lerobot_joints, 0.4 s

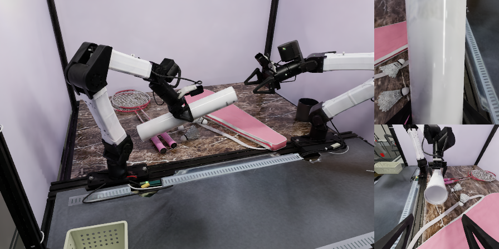R joints 50 43 35 -17 -35 -16, 114 -135 238, 8 93 -35, 100 -9 0, 84. L joints -52 74 49 -34 26 36, 135 109 137, -6 -64 -77, -100 9 0, 62. Camera -764 375 618, 84 -24 -49, -28 -96 0
{"right_j1.pos": 49.8, "right_j2.pos": 42.9, "right_j3.pos": 34.6, "right_j4.pos": -17.3, "right_j5.pos": -35.1, "right_j6.pos": -16.2, "right_grip.pos": 89, "left_j1.pos": -51.7, "left_j2.pos": 74.0, "left_j3.pos": 48.7, "left_j4.pos": -33.5, "left_j5.pos": 25.8, "left_j6.pos": 36.4, "left_grip.pos": 66}

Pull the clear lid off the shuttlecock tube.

{"right_j1.pos": 61.4, "right_j2.pos": 51.8, "right_j3.pos": 33.1, "right_j4.pos": -3.7, "right_j5.pos": -22.9, "right_j6.pos": -10.2, "right_grip.pos": 88, "left_j1.pos": -51.7, "left_j2.pos": 74.0, "left_j3.pos": 48.7, "left_j4.pos": -33.5, "left_j5.pos": 25.8, "left_j6.pos": 36.4, "left_grip.pos": 59}
